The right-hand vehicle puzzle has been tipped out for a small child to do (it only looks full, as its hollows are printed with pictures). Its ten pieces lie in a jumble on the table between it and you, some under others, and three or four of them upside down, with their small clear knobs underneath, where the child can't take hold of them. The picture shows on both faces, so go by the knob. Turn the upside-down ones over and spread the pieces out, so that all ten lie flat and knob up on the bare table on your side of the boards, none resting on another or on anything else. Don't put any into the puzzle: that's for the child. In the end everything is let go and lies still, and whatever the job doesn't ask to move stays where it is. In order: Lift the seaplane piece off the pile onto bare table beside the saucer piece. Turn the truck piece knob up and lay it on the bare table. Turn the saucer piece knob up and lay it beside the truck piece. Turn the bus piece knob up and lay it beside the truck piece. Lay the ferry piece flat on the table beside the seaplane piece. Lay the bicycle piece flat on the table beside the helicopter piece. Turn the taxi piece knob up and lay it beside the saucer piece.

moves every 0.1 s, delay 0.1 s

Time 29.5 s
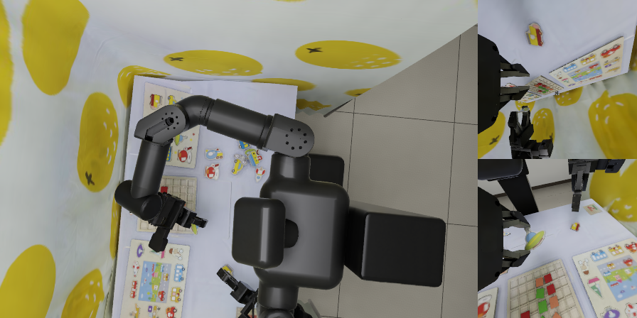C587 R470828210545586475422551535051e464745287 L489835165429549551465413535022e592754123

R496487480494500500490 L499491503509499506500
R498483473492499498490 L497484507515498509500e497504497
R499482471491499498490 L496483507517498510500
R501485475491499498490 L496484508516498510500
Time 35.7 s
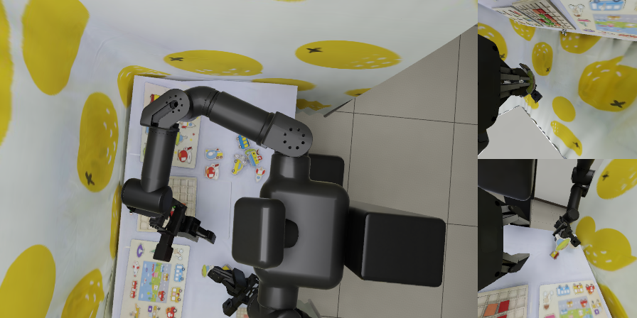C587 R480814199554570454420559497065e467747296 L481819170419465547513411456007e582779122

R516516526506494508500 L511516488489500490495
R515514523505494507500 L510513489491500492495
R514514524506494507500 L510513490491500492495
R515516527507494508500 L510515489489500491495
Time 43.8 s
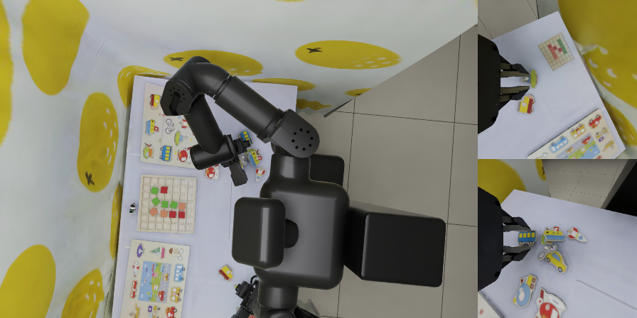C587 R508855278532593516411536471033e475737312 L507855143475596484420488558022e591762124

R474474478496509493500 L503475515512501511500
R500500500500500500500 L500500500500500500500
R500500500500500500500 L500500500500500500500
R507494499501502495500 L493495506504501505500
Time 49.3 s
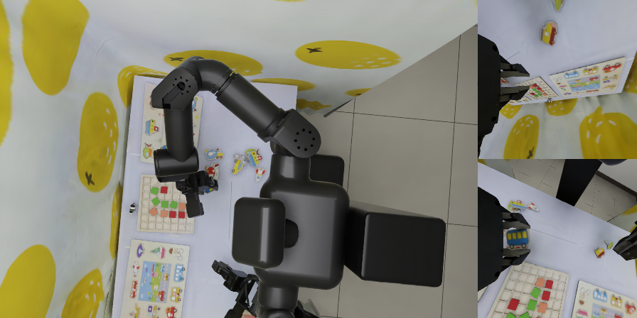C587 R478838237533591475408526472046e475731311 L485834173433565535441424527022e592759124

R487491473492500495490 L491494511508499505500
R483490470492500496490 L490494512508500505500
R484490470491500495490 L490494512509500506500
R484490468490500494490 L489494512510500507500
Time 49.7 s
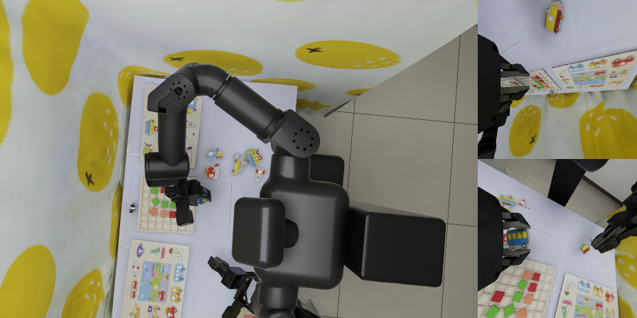C587 R472834226539586466409528469046e472734308 L481832177428555541446417517022e591762124

R486493475492501496490 L492496510508500505500
R487492474491501495490 L492495510508500506500
R486490470489500493490 L490494512510499507500
R489494478493500496490 L493497509507499505500
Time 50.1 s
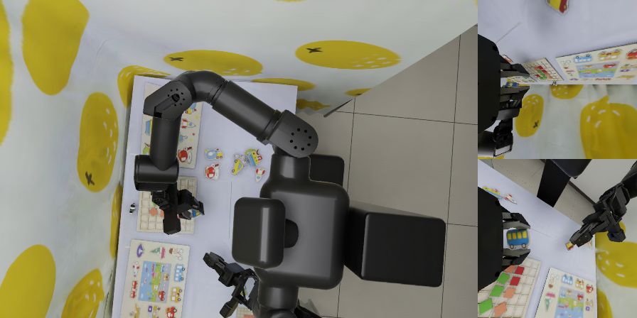C587 R467830214545577454412531465046e470738304 L477829181423542547455411505022e590767124

R490494480492500496490 L493496508508500506500
R489491475489500494490 L491495510511500508500
R487492473488501493490 L491496510512499508500
R490493477488500493490 L492496509512499508500
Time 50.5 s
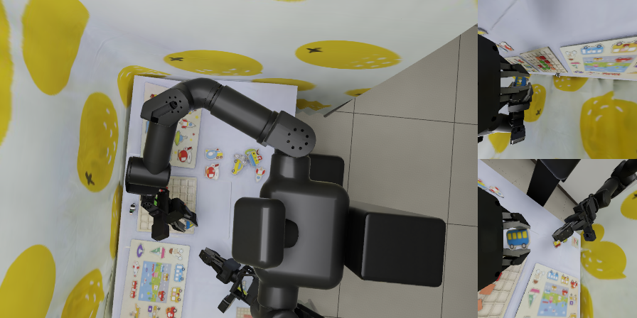C587 R463826205551566445414533460046e469744300 L473827185418527551464407492022e588772125

R494497486493500495490 L495499506507500505500
R495498489493500496490 L495500505506500504500
R495495487491500495490 L495497505508500506500
R495497489492501495490 L496498505508500505500
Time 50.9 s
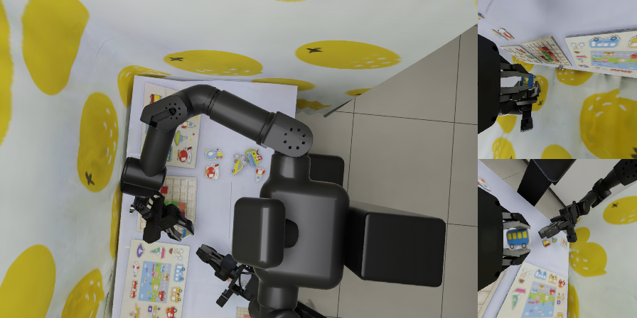C587 R460824197556553436417534455046e468752297 L470825187416511553474406478022e585778126

R496498491493500496490 L497499504508500505500
R496498492493500496490 L497499503507500505500
R497498493493500496490 L497500503507499504500
R498499495494500496490 L497500503506500504500
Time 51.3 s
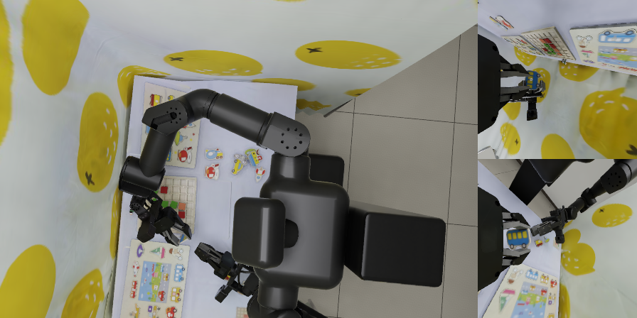C587 R458823194558544432419534452046e468757295 L469825188415500553480407469022e583782127

R498499494496500497490 L497500503504500503500
R497499494496500498490 L496499503504500503500
R498498495497500498490 L498499503503500502500
R499500498
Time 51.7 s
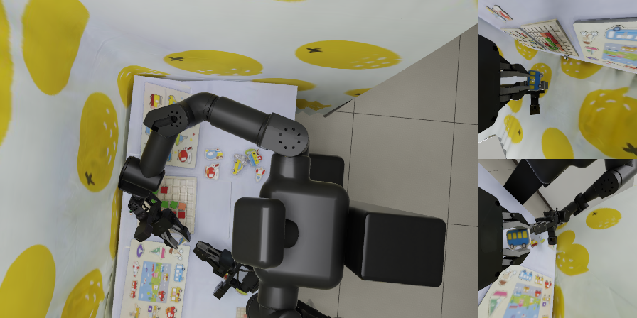C587 R458822192560537429420534450046e469760293 L468824190415493552485408463022e581785128

hold
hold
hold
L492501501
L486503502
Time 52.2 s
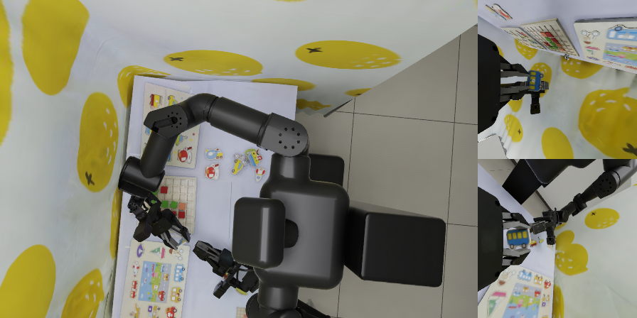C587 R457822192560536429420535450046e469761292 L467825190415493552485409462022e580786128

L486502502
L489501502
L490501502
L491501502
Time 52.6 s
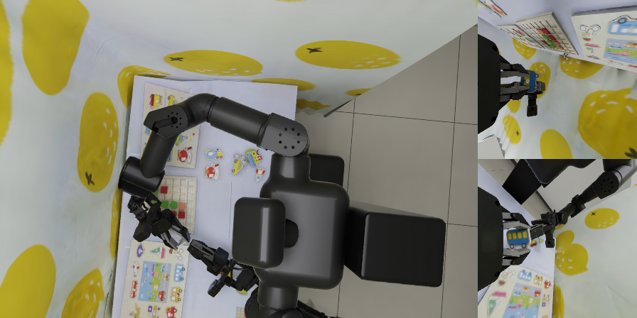C587 R457822192560536429421535450046e469761292 L462825191415492552485409462022e577790129

L492501502500499500500
L493501503
L494500504e494504497
L494500503e494503495
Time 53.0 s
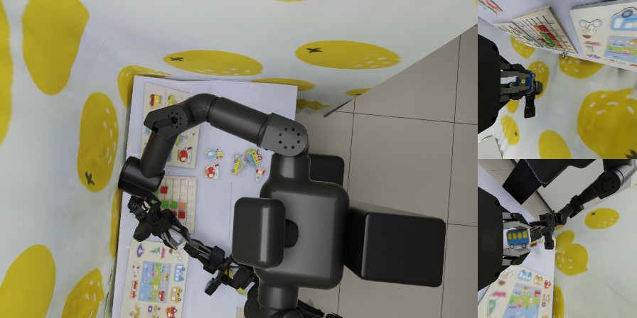C587 R457822192560536429421535450046e469761292 L459826192414492551485409462022e575792130

L497499502500501500479
L499499500500500500479
L500500500500500499488
L500500500500500500495
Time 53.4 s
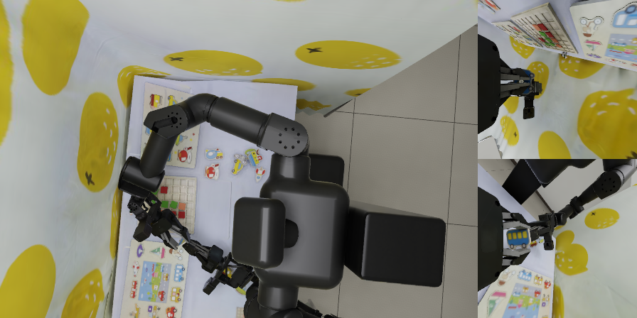C587 R457822192560536429421535450046e469761292 L458825192415492551485409462007e574793129

L500500500500500500495
L500500500500500500495
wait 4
R500500500500500500519
R500500500500500500519
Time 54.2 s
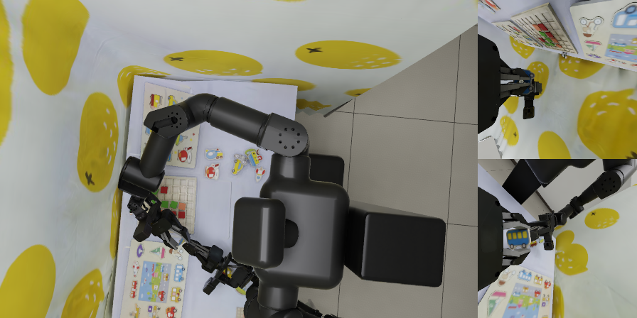C587 R457822192560536429420535450048e469761292 L458825192415492551485409462007e574793129

R500500500500500500515
R500500500500500500505
hold
hold
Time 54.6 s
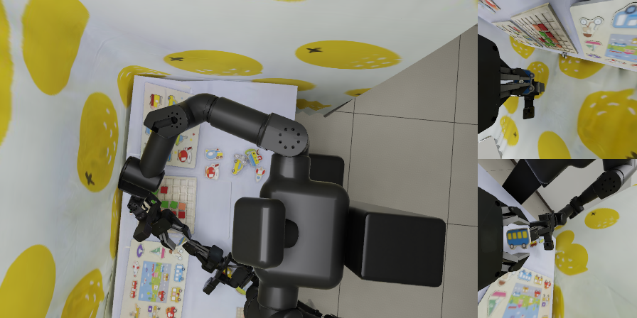C587 R457822192560536429420535450063e469761293 L458825192415492551485409462007e574792129

hold
R496497511500500501460 L510503494
R493495521500499501460 L519506488
R505501526502496504467 L519511488495501497495
R520508524503493507486 L514514491491502496495
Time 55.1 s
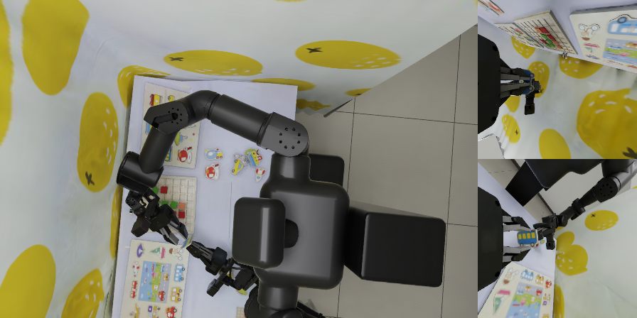C587 R457821197561537430421534449030e469760296 L463827190415493552485408463007e576790127

R525509520503492507495 L510509492491502497495
R525509519503492508500 L509510493490503496495
R527510520504491509500 L509511494488503495495
R526509519504491508500 L508511494488503496495
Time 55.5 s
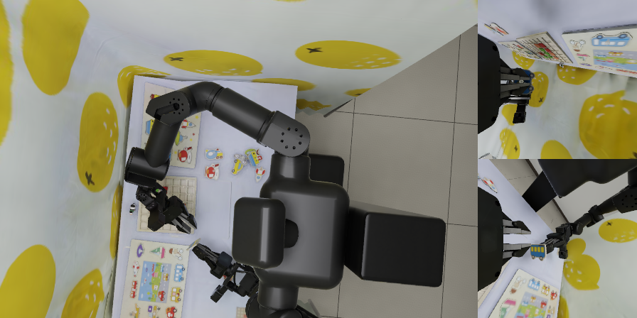C587 R468826207564549441424527440021e471755302 L467832187417508555477405479007e578784123

R526509519504491508500 L508511494489503496495
R528511521504490509500 L507511494488503496495
R527510521504491509500 L507510494488503496495
R526510521504491508500 L507510495488503496495
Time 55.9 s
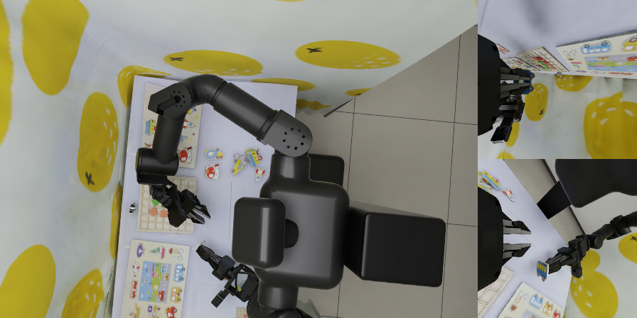C587 R479830215564560452430521432021e472751307 L470837185421522556471405496007e580781121

R526511522504490509500 L507510495488503496495e505493500
R524511521504491508500 L506509495489502496495e505494501
R524510523504491508500 L505508494489502496495
R524512525505490509500 L506509495488503495495
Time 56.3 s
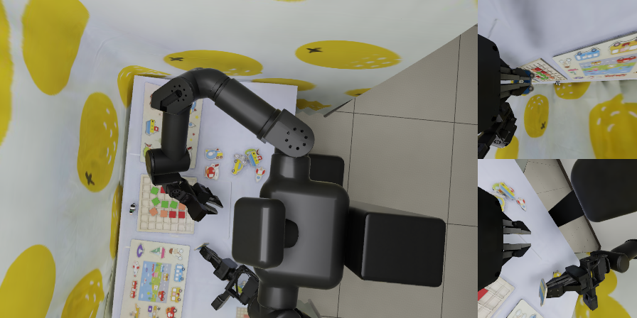C587 R488835224561571465437517424021e474747310 L473842183425537554464408514007e581778120

R523511523504491508500 L506508495489503496495
R522511523504491509500 L506507495488503496495
R523512526505490510500 L506509495487503495495
R520509522504491507500 L504506497490503496495
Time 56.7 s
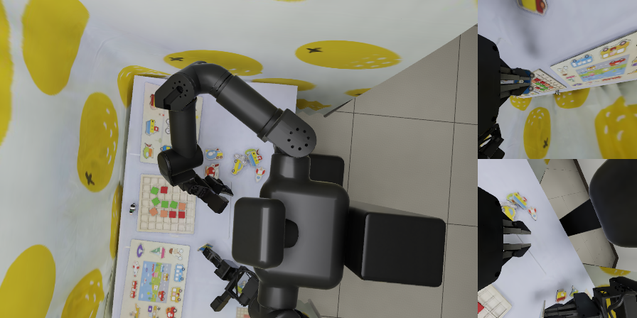C587 R497841234555581478446514417021e475743312 L475846181430552549459415532007e581777119

R519510522504490508500 L505507497489503496495
R520513525505489511500 L506509496486504495495
R518508519504491507500 L505505498490503497495
R517508520504490507500 L504504499489503497495e500504504
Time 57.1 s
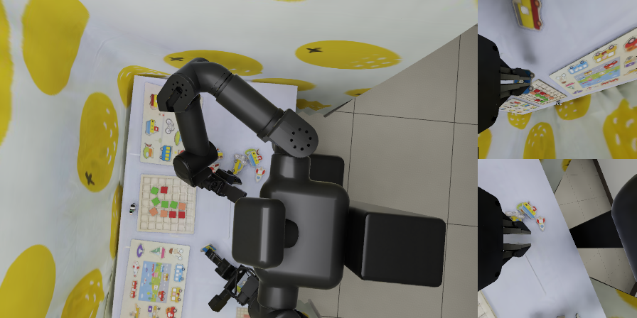C587 R504845241547587489455513411021e475740312 L477849180435563543456423546007e580777118

R517513525505488512500 L506509497485504494495e499507504
R515507517504492507500 L502503500491503497495
R515506516504491506500 L501503499491503497495
R513510521505488511500 L505507497485504494495
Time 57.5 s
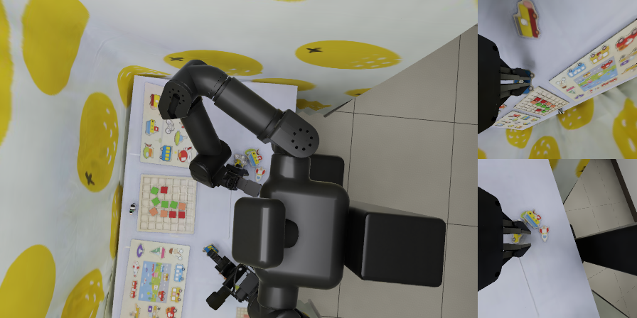C587 R509849249536593500466513407021e473738309 L479852178442574534453435560007e579779119

R519510524506486511500 L503506499484505495495
R518509523506486512500 L503505500484505495495
R517509521506487510500 L503505499484505494495
R518507518505488507500 L501503500485504495495
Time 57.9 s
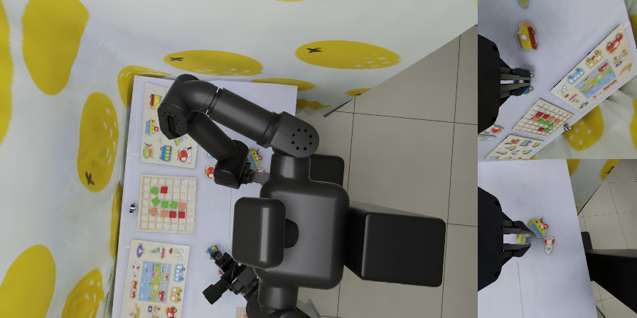C587 R514854259515598514483517403021e468740298 L482856176453587515452460578007e576784120

R511505511503493504500e497519489 L499501501491503497495
R510504510501497501500e503515506 L500501502492503497495
R508505510 L501503499489503496495
R508503510 L500502501490503497495
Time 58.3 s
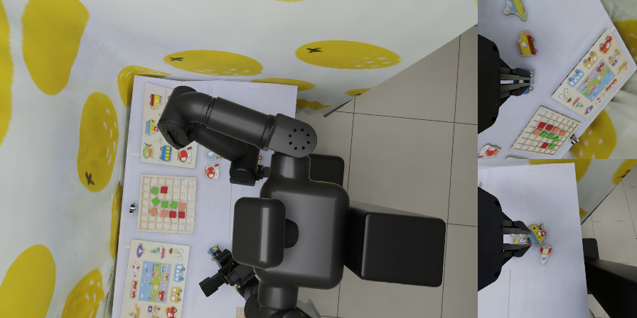C587 R517856262510598517488518402021e466745294 L482857175458591504453474585007e572789121

R506503507 L500502501490503497495
R505503506e505508511 L501503500490503496495
R505503506e506508514 L500502501490503496495e494516517
R504502506 L499501501494502498495e500511516
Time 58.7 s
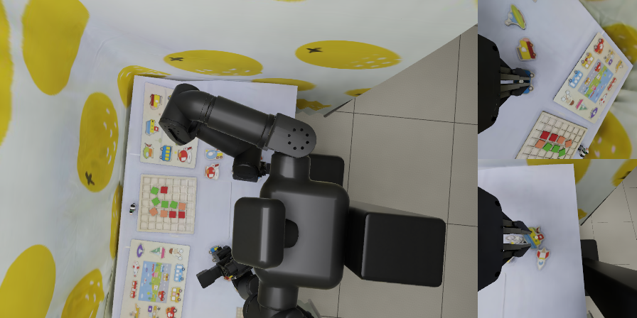C587 R519857265510598517489518402021e467747296 L483858175463592492456491589007e568795125

R503502505 L500502501495501498495
R502503505 L502504497493501498495
R502502504e504505510 L500503500496501499495
R500501502e504504509 Le504502509
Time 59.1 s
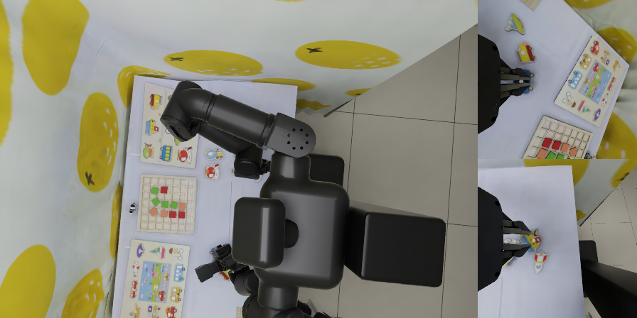C587 R520857267510598517489518402021e468749298 L483858174465592484458500591007e567799129

R501501502 Le505501508
hold
hold
hold
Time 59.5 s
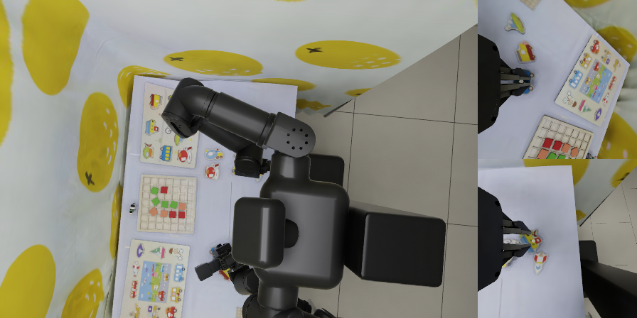C587 R520858267510598517488518402021e469750300 L483859175466592484458500591007e568799131

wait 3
R503505499 L500504500
R506510498 L500508500
R508514498 L501513499499500499495
R509516499 L501514500e502503510
R507514500e507520505 L500514501e502503510
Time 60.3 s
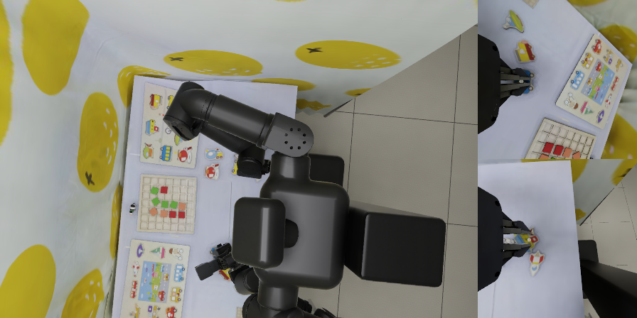C587 R522862267510598517488518402021e469755299 L483862174466592483458501591007e568799132

R505512501e508516509 L501513500
R503507502501501500479 L501508499499500499517
R501502501501500500479 L501503500499500499516
R500500500500500500489 L500501501500500500513
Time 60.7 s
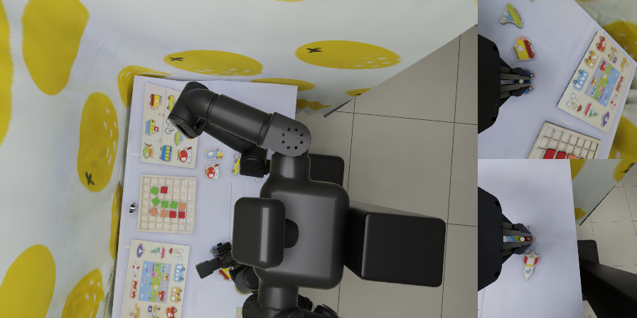C587 R524866267510598518488519403006e471760300 L483866174466592482458502591019e569800134

R499500500500500500495
R499500500500500500495
R499500500500500500495
hold
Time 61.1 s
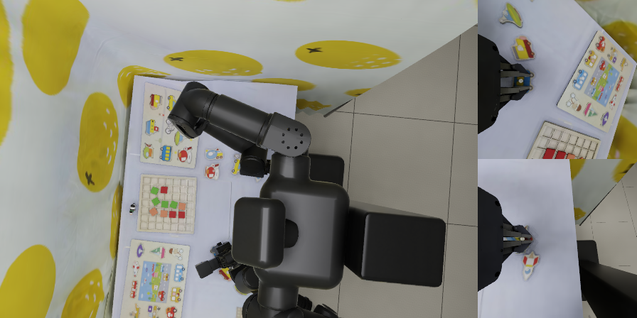C587 R524866267511598517488519402007e471759300 L483866174466592483458502591022e569800134

R499485499 L501486501
R499470499 L500470500
R500477499 L498477500
R499492500 L498492499
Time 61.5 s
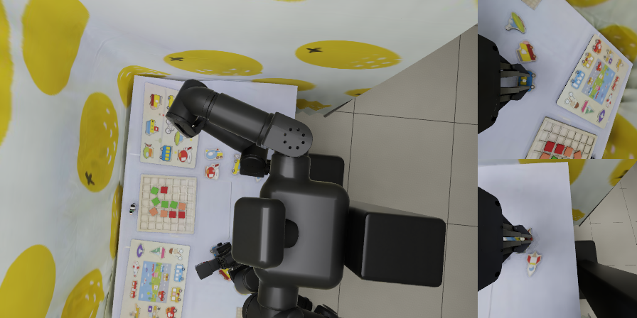C587 R524859267511598517488519402007e470756301 L484860175466593483458502591022e569800134

hold
hold
hold
R494499494498500497494
R487499487497500495494
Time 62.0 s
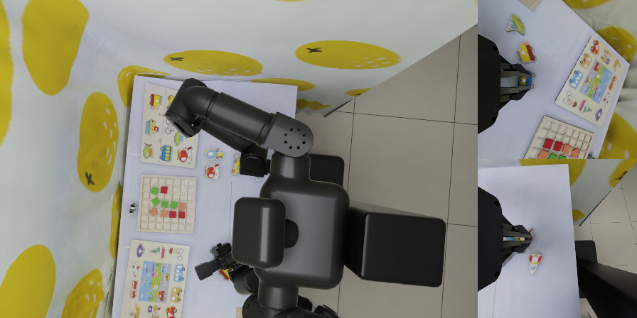C587 R524858267512598517489518402007e470754302 L483859175466593483458502591022e569800134

R472501478495501496494
R469501473494501495494
R470501476495501496494
R471501476495500496494
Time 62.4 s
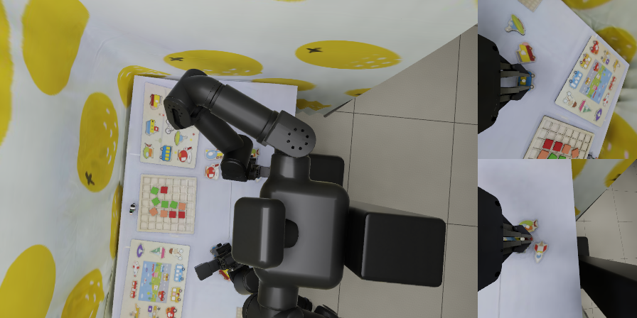C587 R516858258522597511490513401007e471747306 L483859175466592483458502591022e569800134

R471501474495500495494
R469501474495501496494
R469501474495501495494
R470502473495500494494
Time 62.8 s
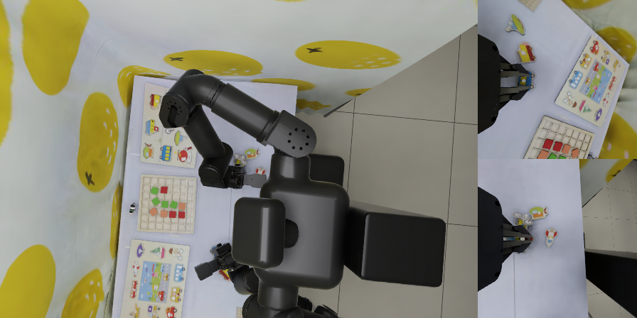C587 R506858248531595504491508401007e470746305 L483859175466592483458502591022e569800134

R472503475496500495494
R482512483496501495494
R490521489495501494494
R496521495497500496494
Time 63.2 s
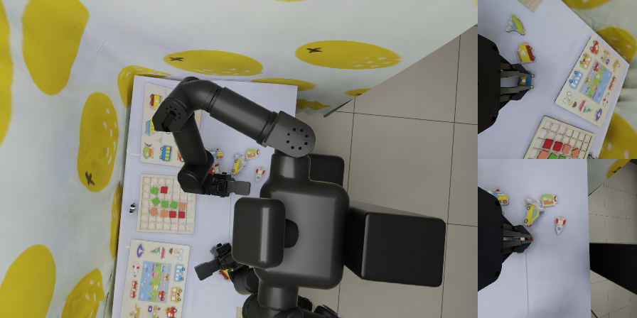C587 R498861241538592499491502400007e469748301 L483859175466592483458502591022e569800134

R498516498
R500508499500500500516
R501503499500500500516
R500500499500500500513
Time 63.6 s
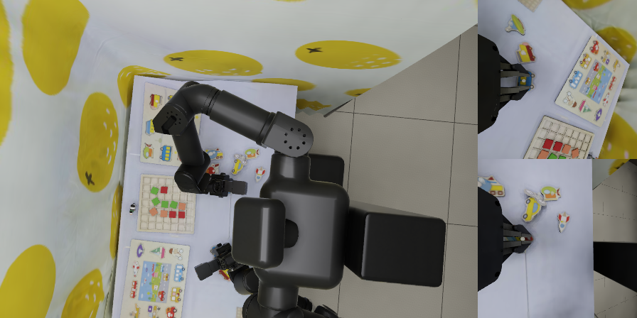C587 R498866241540592498491501400013e469753300 L483859175466592483458502591022e569800134

R500500499500500500505
hold
hold
hold
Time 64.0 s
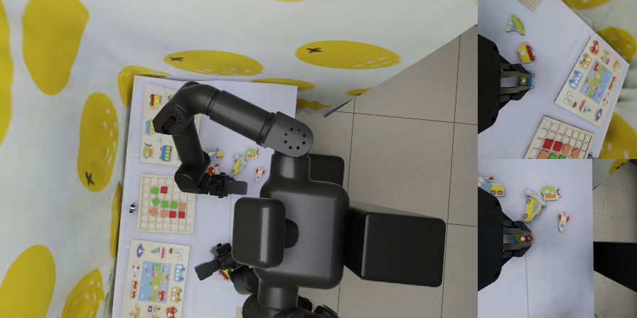C587 R498867241540592498492501400021e469752300 L483859175466592483458502591022e569800134

hold
R500488499
R500477499
R498467499
R498462500
R498476500
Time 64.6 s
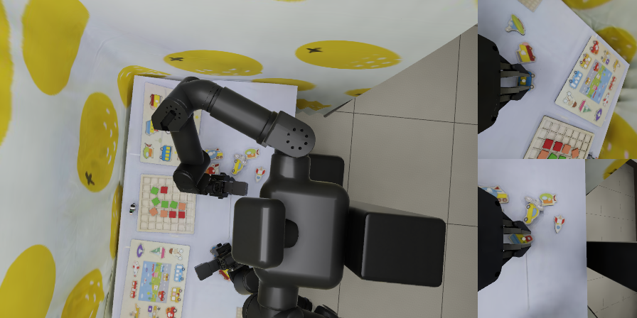C587 R498857241541591498491502400021e469747302 L483859175466592483458502591022e569800134

R498492500
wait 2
R501499499e500499501
R504499497499503499500e500500501
R508499493497505498500e501500502
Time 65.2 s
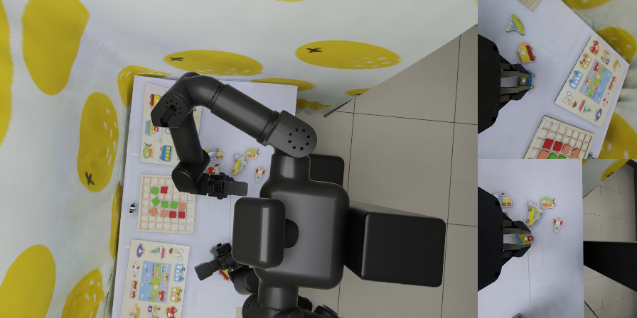C587 R498853240540591497491501400021e470743304 L483859175466592483458502591022e569800134

R511499490495507497500e501500502
R513499487494510496500e501500502
R514499486494513495500e501500503
R515498485494515495500e502501503
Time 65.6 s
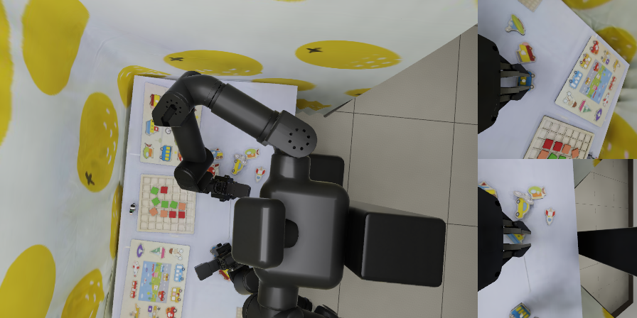C587 R502852235543589485478494403021e470743304 L483859175466592483458502591022e569800134

R514498484494516495500e502501504
R513498484493518495500e502501504
R510499485493520496500e502501504
R508499488495521497500e502500505
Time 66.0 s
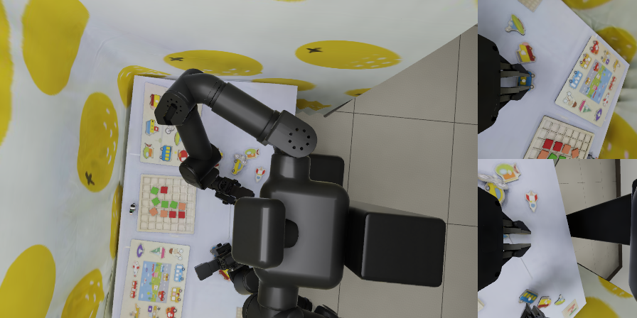C587 R507852227542583464453487413021e471744306 L483859175466592483458502591022e569800134

R504499491496522498500e503500505
R501501494497523499500e503501505
R499503500499524500500e503501505
R498504506501524500500e503501506
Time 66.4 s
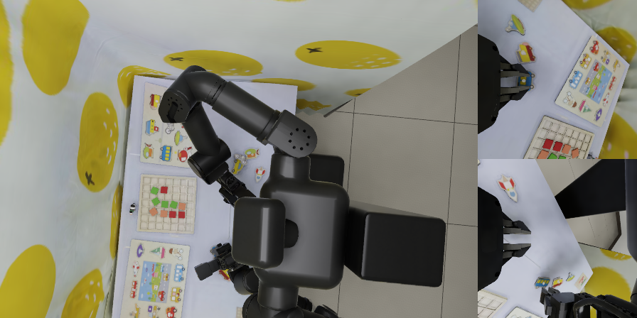C587 R507852223528580447426483435021e472744308 L483859175466592483458502591022e569800134

R497505512502523501500e503501506
R495506518504523503500e503500506
R496506524506521504500e503500506
R497505529507520505500e503500506
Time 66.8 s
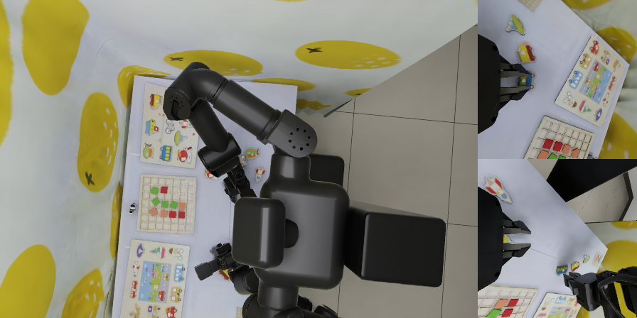C587 R504854228505583444409481464021e473744310 L483859175466592483458502591022e569800134

R499504533508518506500e503501505
R502503537510516506500e503501505
R503500538511515506500e503501505
R504498538511513506500e504500505
